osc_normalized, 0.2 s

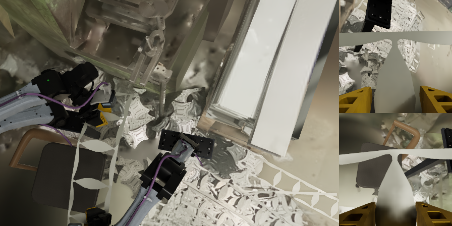R -315 25 878, 22 71 -67, 94 3 35, 36. L 24 42 883, -34 -67 -66, -86 -5 50, 44. Camera -109 -204 1969, 17 3 -98, 20 -98 0

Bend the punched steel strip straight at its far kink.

[0.000, 0.000, 0.000, 0.000, 0.000, 0.000, 1.00, 0.000, 0.000, 0.000, 0.000, 0.000, 0.000, 1.00]
